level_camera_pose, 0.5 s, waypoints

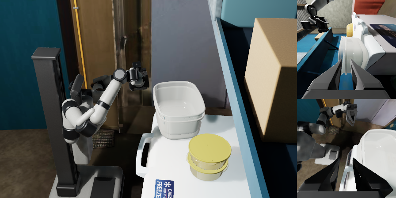R -52 995 1566, -3 76 65, 99 -6 11, 35. L -26 1120 1815, 26 -1 -97, 1 100 0, 24. Base. Camera 1264, 0 56 83, 100 0 0
R487749642497576565599494511035 L494780704526499403501600500024 B500500500

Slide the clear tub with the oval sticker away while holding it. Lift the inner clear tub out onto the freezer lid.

R487749642497576565599494511036 L494780704526499403501600499025 B526503502
